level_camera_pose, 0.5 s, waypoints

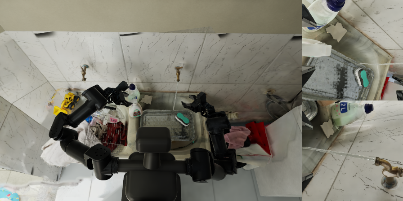R 238 1100 619, -60 41 68, 75 0 66, 71. L -155 1082 608, 58 77 26, 40 1 -92, 66. Camera 1326, 0 87 49, 100 0 0
R560775405440541568575500566071 L461771402558577526540501408066

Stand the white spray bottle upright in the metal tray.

R560775405440541568575500566072 L466776404558577527542500409066
